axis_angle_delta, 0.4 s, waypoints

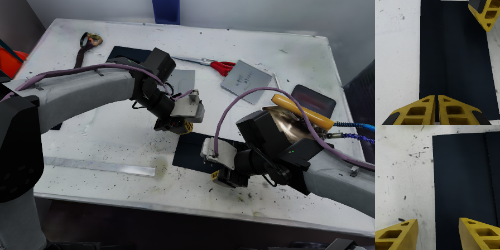R 220 -83 55, 13 56 -82, 97 -23 0, 37. L 328 -6 76, -16 -64 -75, -98 22 2, 3. Camera 51 -10 600, 48 1 -88, 2 -100 0

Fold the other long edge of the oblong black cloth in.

right position: -0.3 -0.3 -3.6; rotation: -0.49 0.41 0.77 1.0; gripper: 3.8
left position: -0.1 -0.1 -2.4; rotation: -0.04 -0.09 -1.00 0.5
